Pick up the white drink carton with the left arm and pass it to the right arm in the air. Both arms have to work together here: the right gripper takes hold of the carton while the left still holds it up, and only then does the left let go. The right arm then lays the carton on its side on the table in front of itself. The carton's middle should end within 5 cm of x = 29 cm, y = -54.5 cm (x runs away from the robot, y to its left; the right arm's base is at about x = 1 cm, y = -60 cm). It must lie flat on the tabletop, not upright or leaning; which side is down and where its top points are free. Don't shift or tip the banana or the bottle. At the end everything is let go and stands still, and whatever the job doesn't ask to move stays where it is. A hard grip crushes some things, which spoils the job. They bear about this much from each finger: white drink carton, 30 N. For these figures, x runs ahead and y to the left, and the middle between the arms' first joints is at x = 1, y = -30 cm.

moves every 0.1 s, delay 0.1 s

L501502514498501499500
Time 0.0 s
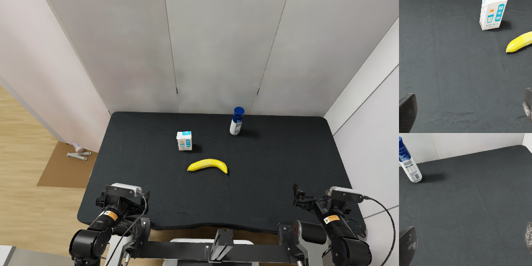C556 R591677313507552585599509486100 L442680313516563576598497482100

L502503528496501498500
L506504540495501498500
L510504545495500498500
L512504546495500498500
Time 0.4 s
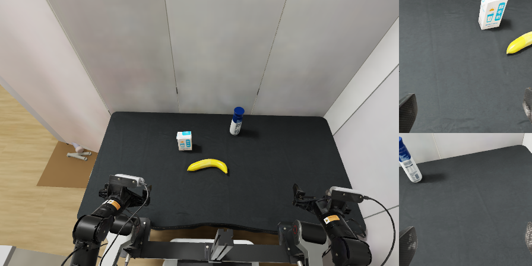C556 R591677313507552585599509486100 L443681321518567572598496480100

L511502534497500498500
L514503533497500498500
L518504534497498499500
L521504540497497500500
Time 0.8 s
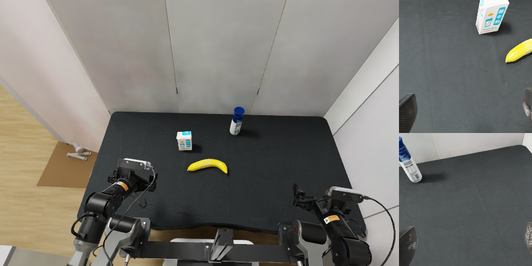C556 R591677313507552585599509486100 L447684332520572567598493479100

L515499533500496500500
L517499533500497499500
L522502534499498500500
L526504539499498500500
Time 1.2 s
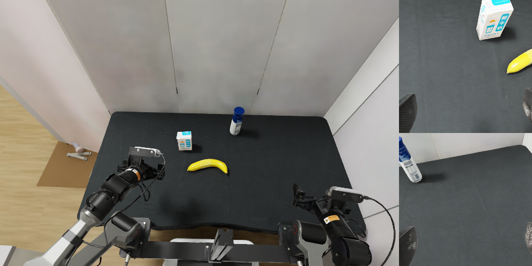C556 R591677313507552585599509486100 L453686342516574565598494483100

L521502531
L521502530500498500500
L524504532500497501500
L528506537500497501500
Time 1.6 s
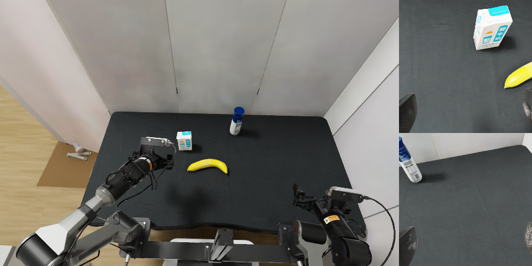C556 R591677313507552585599509486100 L459688352513576564599496485100

L522504529
L522506528500498500500
L524507530500497500500
L527509533500497501500
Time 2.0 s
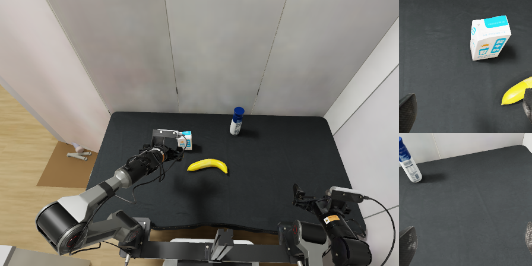C556 R591677313507552585599509486100 L466691361509578563599498489100

L523507527
L520507524501498500500
L517507521501498500500
L516507519501498500500
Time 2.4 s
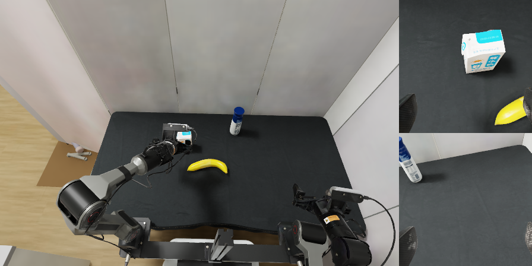C556 R591677313507552585599509486100 L473694369505578562600500492100

L514506516501498500500
L512505514
L510504512
L509503510501499500500
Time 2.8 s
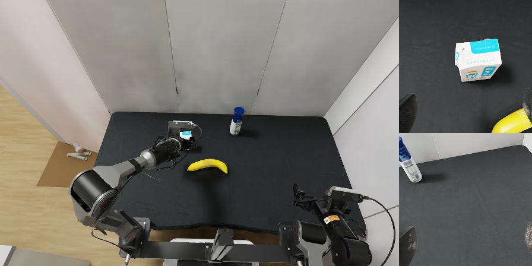C556 R591677313507552585599509486100 L476697374503578563600501494100

L509503509
L509502509
L508503509500499501500
L507502507
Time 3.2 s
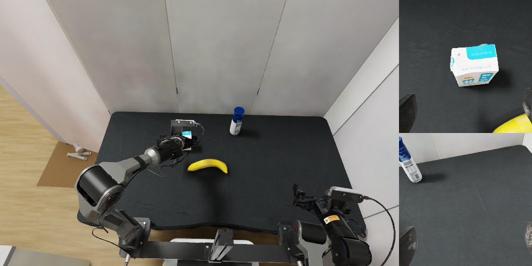C556 R591677313507552585599509486100 L478698376502577563600501495100

L504501504
L502500502
hold
hold
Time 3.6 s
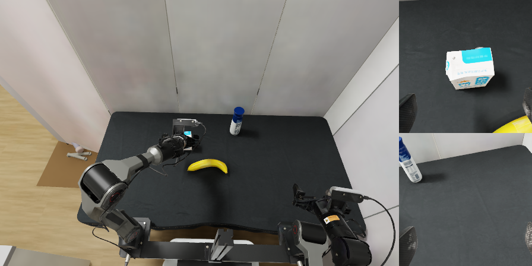C556 R591677313507552585599509486100 L479698377503577563600501495100

hold
hold
hold
hold
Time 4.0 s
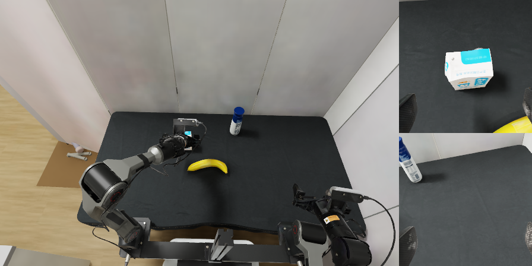C556 R591677313507552585599509486100 L480698378502577563600501495100

hold
hold
L501513508499497500495
L503525517498493500495
L504531521497491500494
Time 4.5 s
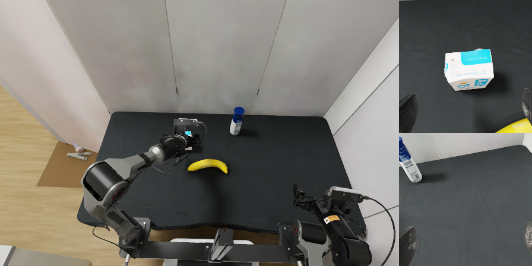C556 R591677313507552585599509486100 L480700379501578563600502497097

L501529521498494499494
L499523519499497499494
L497518517500498499494
L499514515501499498495
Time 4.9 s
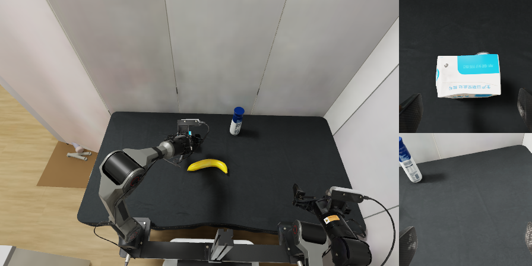C556 R591677313507552585599509486100 L481710384496580560600503503089

L499511512
L499509510
L499507509
L499506509
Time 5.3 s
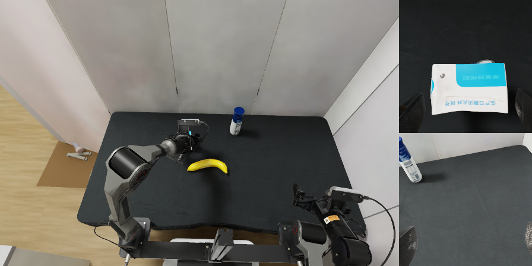C556 R591677313507552585599509486100 L481714388496579561600503503085

L499506508
L499505507500500499495
L499505506500500499495
L499503505500500499494
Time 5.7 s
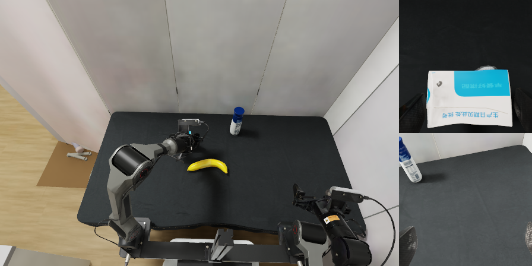C556 R591677313507552585599509486100 L481716390496579561600503503082

L499501503500500499494
L499500502500500498494
L499500502500500498494
L499499502500500499494
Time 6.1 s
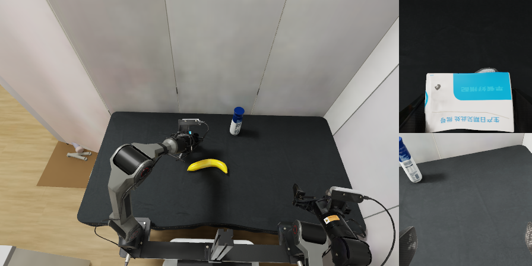C556 R591677313507552585599509486100 L481717390496579561600503503074

L499499502500500499494
L499500501500500499494
L500500501500500499494
L500500500500500499494
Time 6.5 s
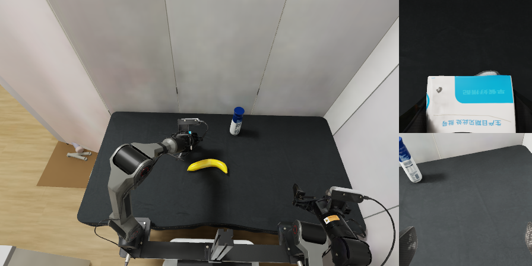C556 R591677313507552585599509486100 L481717391496579561600502504065

L501500499500501500494
L501500499500501500494
L501500499500500500495
R493497506500495500481 L502488497500501498495
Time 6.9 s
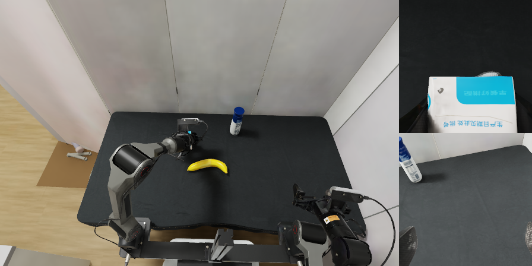C556 R591677313507552585599509486100 L481717391496579561600502504062

R486494513499490499481 L504477495499502497507
R479490519499485499489 L511465493498504494500
R476487523500482498500 L518456493499505490500
R477484522501483499500 L520454495500505489500
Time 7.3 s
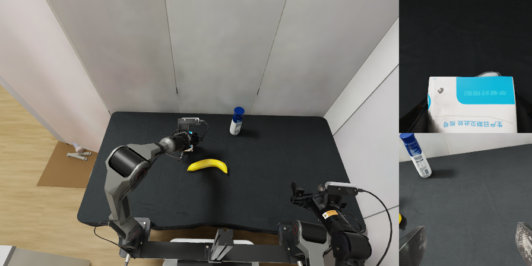C556 R586676317498555584600509497082 L483713388501582558600499500062

R476483524501482498500 L523455494499505487500
R474482526501482498500 L526456493499506486500
R477484523502484499500 L524462494499506487500
R476482524502483499500 L526461493499507486500
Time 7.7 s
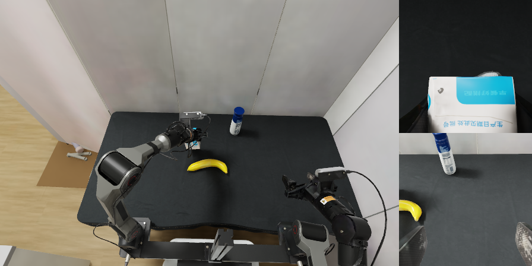C556 R579673324482556581598508516081 L490703385515583554599486494062

R474483526501481499500 L528459493499508485500
R479485523502484498500 L524463495500506487500
R476484525502484498500 L526461494500507485500
R475484527502483498500 L528459493499507484500
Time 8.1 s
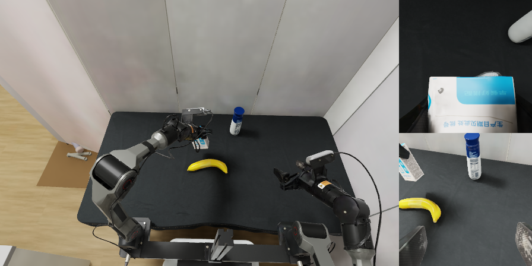C556 R570669331465556575593508537081 L497695382529583548596474487062

R480487524501487499500 L524463495500507486500
R477487525502485499500 L525460494500507485500
R473486527502483499500 L526459494500508483500
R477487523503484499500 L521463495501506486500
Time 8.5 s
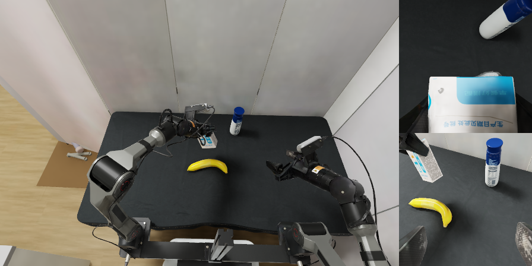C556 R563667338454557568585508551081 L504688379543580542590461482062

R475487524503483499500 L523461495501507484500
R471487526503481500500 L524459494500507483500
R475490522501484500500 L521462495501507485500
R473491520501483500500 L522462494501507485500
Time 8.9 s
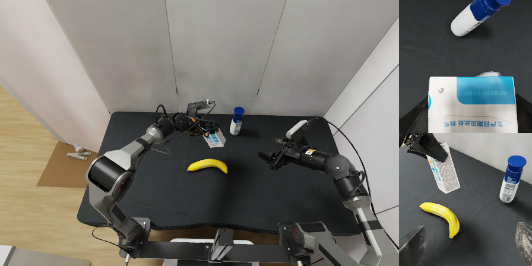C556 R556664347443557560575506566081 L511681377557574535582448477062

R473493519500483500500 L521464494501507485500
R474492518501482500500 L520465494500506485500
R481494511501487500500 L515471496500504489500
R484495509501489500500 L511476497501503491500
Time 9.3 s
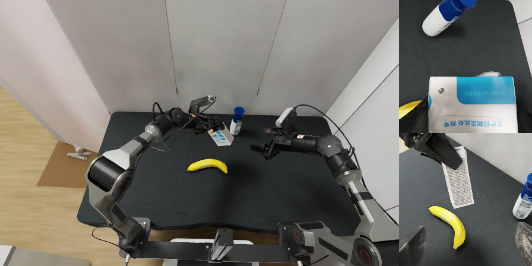C556 R549662354435557550563506577081 L516675375568567530573438472062

R485495508501490501500 L508480498501502493500
R486495508501490501500 L507482499501502493500
R487496506501491501500 L507483499500502494500
R488496505500492501500 L507483499500502494500
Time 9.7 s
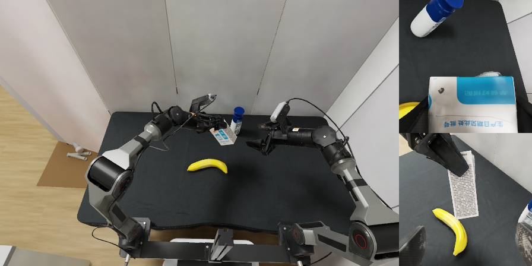C556 R545662358430556544556505582081 L518672374572564528570435471062

R489496504500493501500 L507483499500501494500
R490496504500493501500 L506483499501501494500
R490496504501493500500 L506483499501501495500
R491496503501493500500 L506484499501501495500
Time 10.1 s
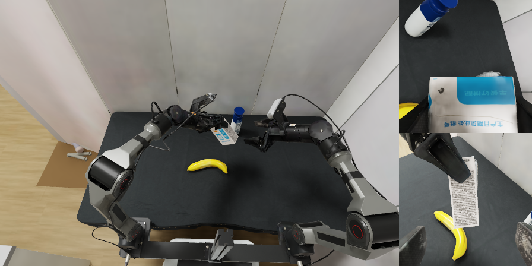C556 R543661360428556541552505585081 L519671374573563526568433470062

R493496501500495501500 L505485499500501495500
R495497499500496501500 L504486499500501496500
R496497498 L504486499500501496500
R497497499 L504486500501500496500
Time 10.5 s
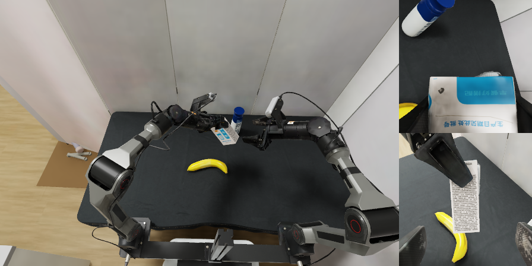C556 R542661361427556539550504587081 L520671374574562525567432470062

R497497499 L503487500501500496500
R498498499 L503488500501500497500
L502491500
L501494499
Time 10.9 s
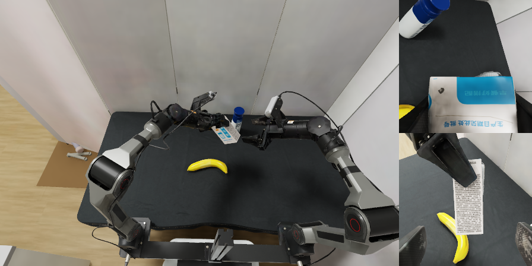C556 R541661361426556538548504588081 L520669374576560525565431470062

L500497499
L500498499
L500498499
hold
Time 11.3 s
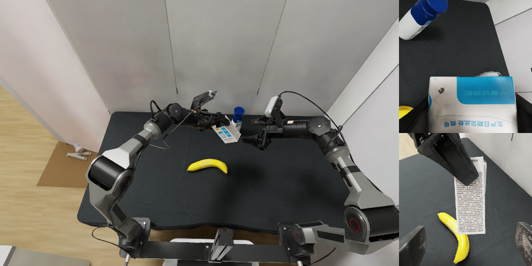C556 R541660361426555537547504588081 L521668374576560526565430469062

hold
hold
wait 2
R489510505499501501495
R479519511499502501495
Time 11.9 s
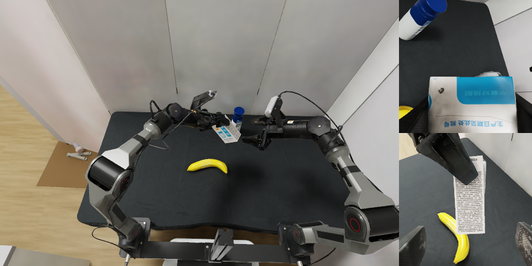C556 R541661361425555537547505588080 L521668374576560526565430469062

R473526514498503501494
R482522513499503501494
R484518512500503500494
R485515510501502500494
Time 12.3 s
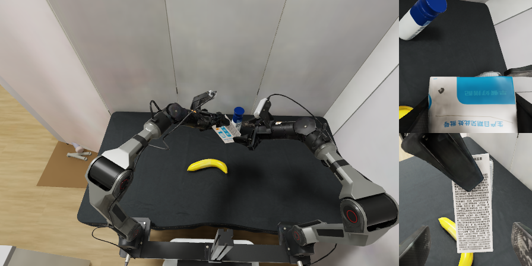C556 R533667364425555536547507588073 L521668374576560526565430469062

R484515509500502500494
R487514508500502500494
R490512507500502499495
R492510506
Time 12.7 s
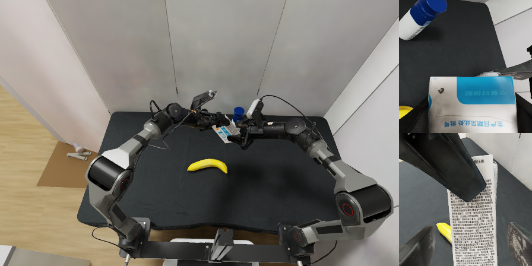C556 R528670367425555537548507588065 L521668374576560526565430469062

R493509505
R494508505
R494506506
R495505505501501500495
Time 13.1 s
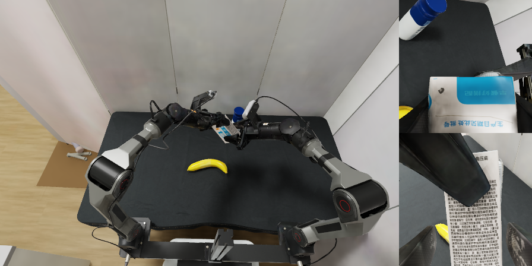C556 R526673368425555536548508587063 L521667374576559526565430469062

R496504505501501500495
R497502504501501500494
R499501504501502500494
R500500503502502500494
